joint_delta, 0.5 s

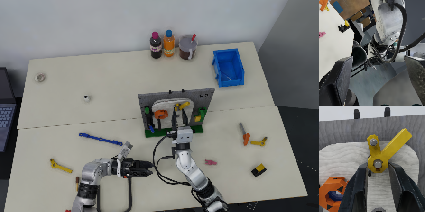R joints -42 -7 18 -14 16 28 -34, 420 -56 266, 97 2 23, 3 -100 -4, 23. L joints -46 50 -22 15 -71 66 -72, 252 58 179, -14 -99 2, -54 9 84, 61. Camera 79 22 1017, 44 -2 -90, -8 -100 -2

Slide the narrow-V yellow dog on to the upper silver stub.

R488499494536500474515488 L500500500500500500500501
